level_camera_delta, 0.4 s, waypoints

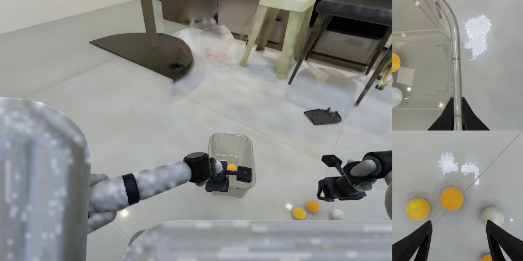R 454 633 299, -2 99 14, 100 1 8, 59. L 96 626 329, 35 94 4, -15 10 -98, 7. Base. Camera 744, 0 72 69, 100 0 0

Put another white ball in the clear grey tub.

R566535459494520498501 L500500500500500500495 B500500500
